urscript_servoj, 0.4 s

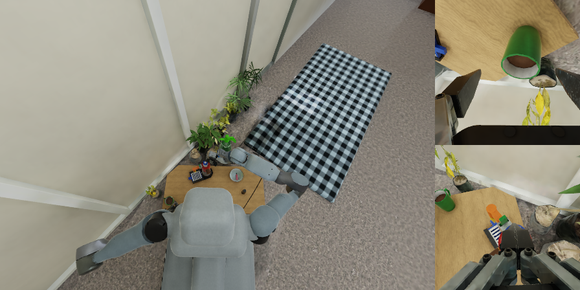R joints -2 44 -48 108 49 -37 -26, 422 55 373, 12 70 -70, 98 -17 0, 0. L joints 122 -29 -6 -130 102 31 50, 139 306 185, 50 17 -85, -63 74 -23, 87. Camera -4 -20 1557, 42 -1 -91, 2 -100 2
servoj([-0.0422, 0.7724, -0.8417, 1.8772, 0.8506, -0.6535, -0.4535]) # right
rq_move(255) # right
servoj([2.1266, -0.5107, -0.1087, -2.2770, 1.7790, 0.5404, 0.8706]) # left
rq_move(36) # left

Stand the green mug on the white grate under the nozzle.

servoj([0.0044, 0.7676, -0.8957, 1.8748, 0.8776, -0.6343, -0.4342]) # right
servoj([1.9398, -0.5715, -0.0314, -2.2470, 1.9117, 0.2179, 1.1085]) # left
rq_move(34) # left
